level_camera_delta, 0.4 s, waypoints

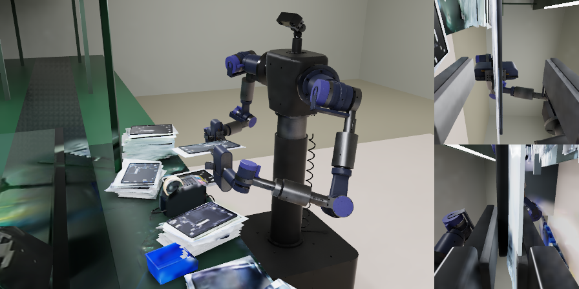R 32 667 1871, 24 -12 -96, 5 99 -11, 8. L -22 629 1580, -34 0 94, -1 -100 0, 46. Camera 930, 0 34 94, 100 0 0

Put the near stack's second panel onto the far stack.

R489476476512476506492 L500500500
